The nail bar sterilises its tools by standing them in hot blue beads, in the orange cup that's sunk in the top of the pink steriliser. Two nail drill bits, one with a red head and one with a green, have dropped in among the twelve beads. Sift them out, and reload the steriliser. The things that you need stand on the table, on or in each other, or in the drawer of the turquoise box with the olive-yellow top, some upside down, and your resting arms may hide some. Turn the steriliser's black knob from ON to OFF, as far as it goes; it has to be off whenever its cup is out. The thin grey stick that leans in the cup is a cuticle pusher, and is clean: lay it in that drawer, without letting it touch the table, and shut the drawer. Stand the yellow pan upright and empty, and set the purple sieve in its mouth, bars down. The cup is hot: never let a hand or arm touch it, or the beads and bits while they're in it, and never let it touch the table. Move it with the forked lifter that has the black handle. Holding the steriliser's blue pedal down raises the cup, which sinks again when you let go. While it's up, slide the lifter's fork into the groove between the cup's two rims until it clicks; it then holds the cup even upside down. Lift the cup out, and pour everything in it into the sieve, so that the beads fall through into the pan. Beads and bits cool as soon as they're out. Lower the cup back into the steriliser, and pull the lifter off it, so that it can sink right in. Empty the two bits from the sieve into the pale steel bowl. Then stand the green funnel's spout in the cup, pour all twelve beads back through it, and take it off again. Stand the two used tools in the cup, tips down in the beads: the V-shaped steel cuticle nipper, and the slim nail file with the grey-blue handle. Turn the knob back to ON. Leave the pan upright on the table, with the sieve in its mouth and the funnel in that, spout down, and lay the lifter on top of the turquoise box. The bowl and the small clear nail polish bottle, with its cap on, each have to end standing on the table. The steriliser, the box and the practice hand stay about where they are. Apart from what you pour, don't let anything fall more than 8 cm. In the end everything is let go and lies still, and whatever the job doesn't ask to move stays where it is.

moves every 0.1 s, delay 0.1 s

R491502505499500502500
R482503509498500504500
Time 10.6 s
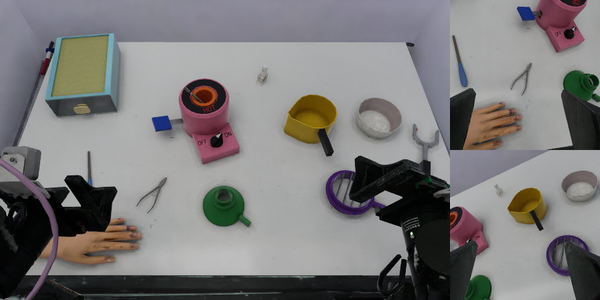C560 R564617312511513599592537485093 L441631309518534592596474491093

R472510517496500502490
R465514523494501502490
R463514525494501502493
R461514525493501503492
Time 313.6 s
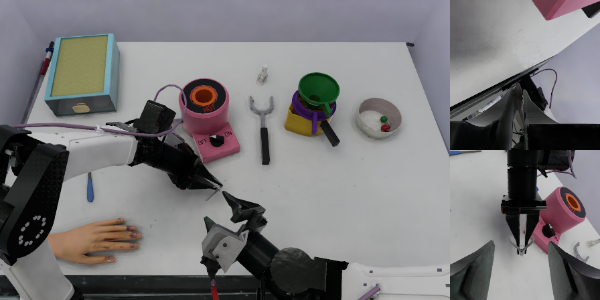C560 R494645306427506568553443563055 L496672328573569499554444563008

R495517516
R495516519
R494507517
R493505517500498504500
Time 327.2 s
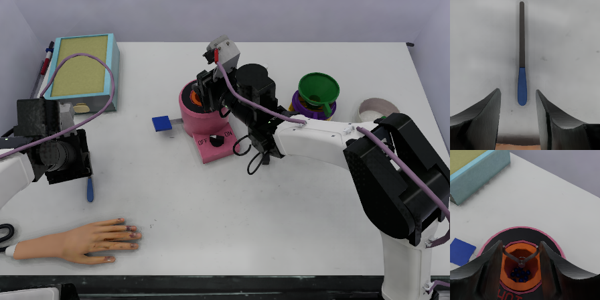C560 R485646383436514575576499565037 L417670335487587548597502524036

R502517497
R502516497
R502515497
R501510499
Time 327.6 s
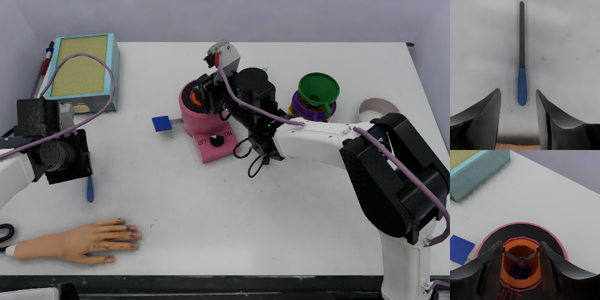C560 R486649382436514575576499565037 L417670335487587548597502524036

R500503499
R500497500
R500497500
hold
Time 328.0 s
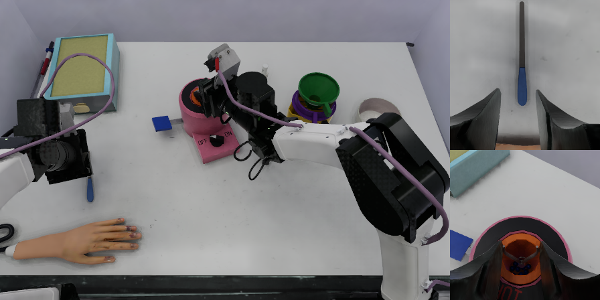C560 R486651382436515575576499565037 L417670335487587548597502524036

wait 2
R500499500500500500519 L501514499
R500499500499500500519 L503529498
R500499500500500500519 L502535498
L502538496
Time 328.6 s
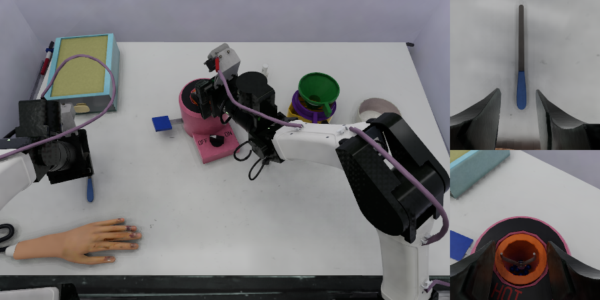C560 R486651382436515575576499565054 L417673335487587548597501524036

L501526499
L501517503503501499500
R500493499 L501512502503501499500
R500487499 L501511499
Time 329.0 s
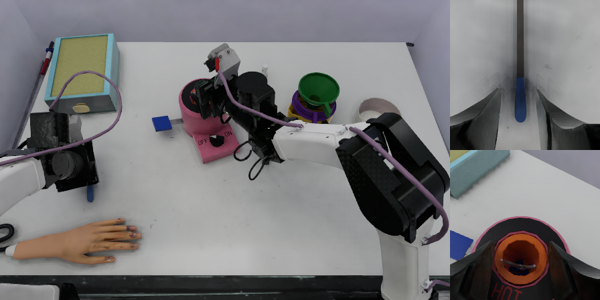C560 R486651382436515575576499565055 L417680335487587547597501525036

R506481493 L501510496
R510477487 L502509495
R514473483 L502508495
R514472484 L502509494
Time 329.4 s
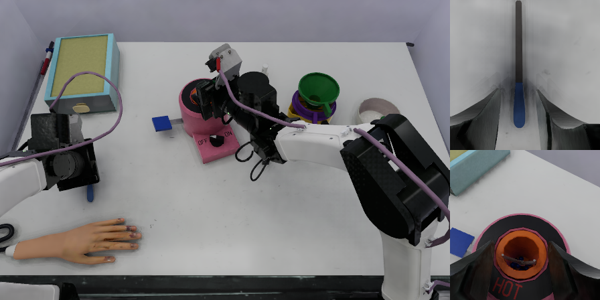C560 R487649380436515575576499565055 L417680336487586549597501524036

R511479488 L502509494
R510487490 L501507494
R509494491 L501504497
R509495491 L501503498
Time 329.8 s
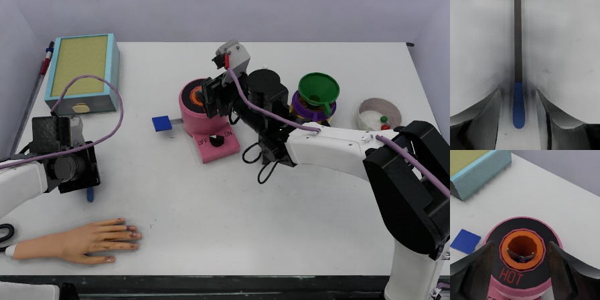C560 R490643377435512575576499565055 L417682335487586549597501524036

R509491491 L501503497
R509488491 L500503497
R509488491 L500503496
R507490494 L500503496
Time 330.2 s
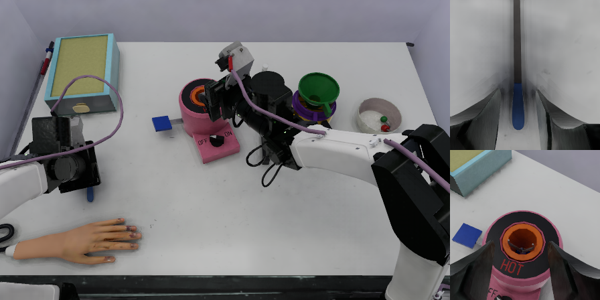C560 R492642375435514575576499565055 L418682336488586550597500524036

R505493496 L500503496
R504496497 L500503496
R504497497 L500503496
R504496497 L500503496
R504496497 L501503496
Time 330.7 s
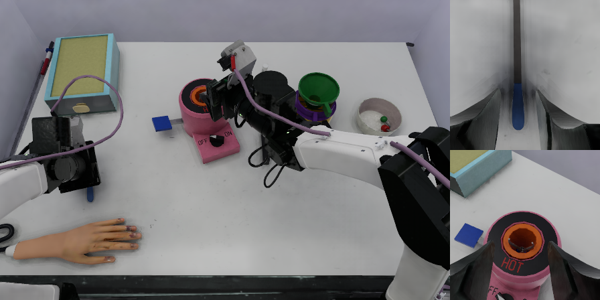C560 R492641374435514575576499565055 L418682336488586550597500524036

R503496498 L501503496
R502497499 L500503496
L500503496
L500503496
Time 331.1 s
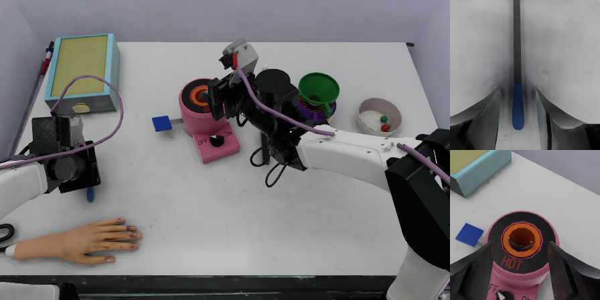C560 R493640374436514575576499565055 L418682336488586550597500524036

L500503496
L501503496
L501503496
L501503496
L500503496498500501464
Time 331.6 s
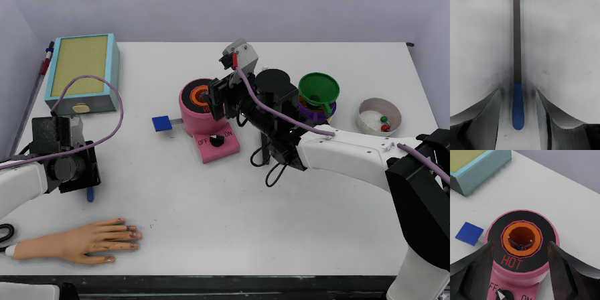C560 R493640374436515575576499565055 L418682336488586550597500524036

L500503496498500501464
L499503496498500501476
L498503495498500501491
L498503495498500501491
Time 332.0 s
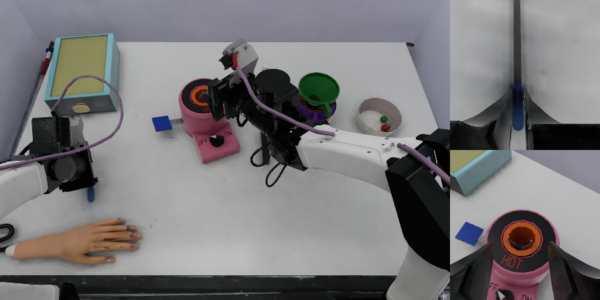C560 R493640374436515575576499565055 L418682336488586550597499524010

L499503495498500501491
L499503495
L499503495
L498497495
L498492495
L498482495
L498472495
L498472497
L498474503
L498480505
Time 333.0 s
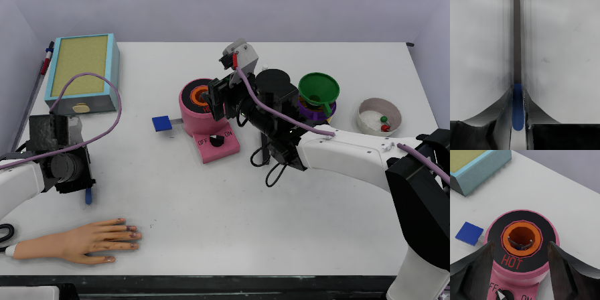C560 R493640374436515575576499565055 L418679333489588547597500524010

L498485505
L497484507503500501491
L497483509504500501491
L498484509504500501491
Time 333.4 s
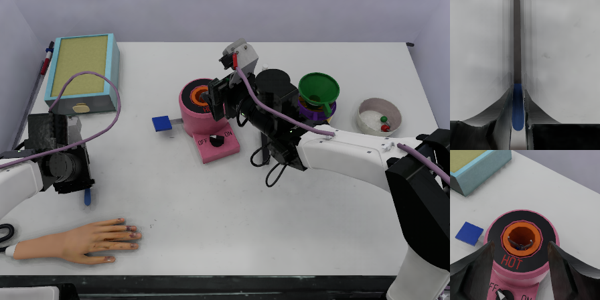C560 R493640374436515575576499565055 L418678333489588546597500524010

L499489506503500501491
L499496502
hold
hold
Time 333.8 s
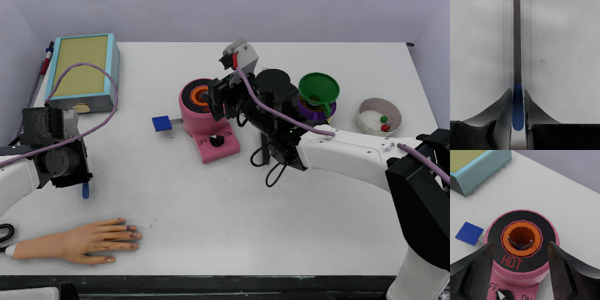C560 R493640374436515575576499565055 L418675335488586549597500523010

hold
hold
R500498494502499498500 L506500496497498497491
R501495489504498496500 L512499493494496494491
R501491475506496494500 L522494493491494489490
